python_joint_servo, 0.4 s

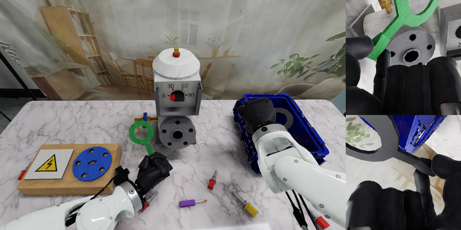R joints -62 -36 34 -101 -76 35 16, 556 -259 187, 47 -1 -88, -88 13 -47, 13, tips -9 -147 193, 0 -158 184, -30 -138 95, -13 -136 83, 2 -128 80. L joints 60 -47 -10 -99 146 10 -16, 456 57 108, 85 29 -43, 40 -90 19, 14, tips -27 156 182, -18 166 176, -29 139 86, -18 136 76, 1 130 70. Camera 166 -11 624, 68 0 -73, 0 -100 0
right.servo_j([-1.081, -0.635, 0.600, -1.762, -1.324, 0.618, 0.275])
right.gripper.move(0.013)
right.move_thumb(-0.009, -0.147, 0.193)
right.move_index(0.000, -0.158, 0.184)
right.move_middle(-0.030, -0.138, 0.095)
right.move_ring(-0.013, -0.136, 0.083)
right.move_little(0.002, -0.128, 0.080)
left.servo_j([1.044, -0.816, -0.168, -1.723, 2.547, 0.167, -0.279])
left.gripper.move(0.014)
left.move_thumb(-0.027, 0.156, 0.182)
left.move_index(-0.018, 0.166, 0.176)
left.move_middle(-0.029, 0.139, 0.086)
left.move_ring(-0.018, 0.136, 0.076)
left.move_little(0.001, 0.130, 0.070)

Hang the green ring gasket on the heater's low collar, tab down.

right.servo_j([-0.962, -0.748, 0.825, -1.549, -0.985, 0.636, 0.443])
right.gripper.move(0.000)
right.move_index(-0.001, -0.158, 0.184)
left.servo_j([0.957, -1.032, -0.067, -1.442, 2.819, 0.173, -0.078])
left.gripper.move(0.000)
left.move_index(-0.018, 0.166, 0.177)
